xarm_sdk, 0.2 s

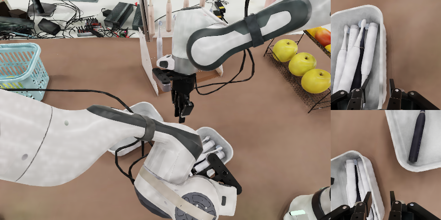R 323 -132 141, -36 6 -93, 89 32 -32, 33. L 110 -191 65, 43 -20 -88, -79 -56 -26, 39. Camera -111 -69 769, 59 -1 -80, -2 -100 0
right.set_servo_cartesian([323.0, -131.7, 140.6, -160.9, -9.7, 106.2])
right.set_gripper_position(317)
left.set_servo_cartesian([110.3, -190.6, 65.4, -163.5, -23.4, -61.5])
left.set_gripper_position(370)

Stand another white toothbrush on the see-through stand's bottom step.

right.set_servo_cartesian([319.0, -158.8, 142.2, -158.1, -16.6, 110.1])
right.set_gripper_position(321)
left.set_servo_cartesian([114.2, -193.8, 61.6, -163.4, -24.9, -61.5])
left.set_gripper_position(373)
